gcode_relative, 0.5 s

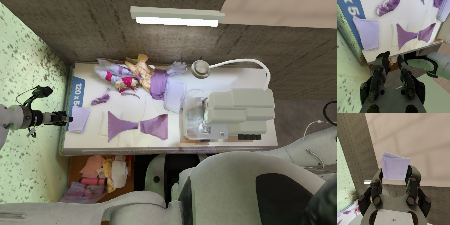R 345 -399 542, 80 21 57, 38 -91 -20, 66. L 301 576 194, 13 -40 -91, -7 -92 39, 19. Camera 158 198 864, 22 -8 -97, -6 -100 7

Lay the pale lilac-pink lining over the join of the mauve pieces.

T1 G91 G1 X25.3 Y32.4 Z-12.9 A-1.7 B3.5 C4.3 S50.3
T2 G91 G1 X0.0 Y0.0 Z0.0 A0.0 B0.0 C0.0 S20.3
